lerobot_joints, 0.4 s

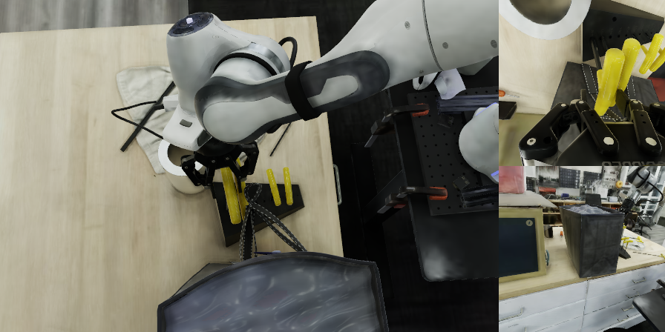R joints 18 23 -23 -103 42 111 -122, 619 89 204, -5 50 -86, -100 -10 0, 45. Camera 600 324 1131, -3 -28 -96, -99 11 0
{"j1.pos": 18.1, "j2.pos": 23.1, "j3.pos": -23.2, "j4.pos": -103.0, "j5.pos": 41.9, "j6.pos": 111.1, "j7.pos": -121.7, "grip.pos": 52}

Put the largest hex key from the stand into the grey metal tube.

{"j1.pos": 18.4, "j2.pos": 22.6, "j3.pos": -23.5, "j4.pos": -103.7, "j5.pos": 41.8, "j6.pos": 111.4, "j7.pos": -121.8, "grip.pos": 52}
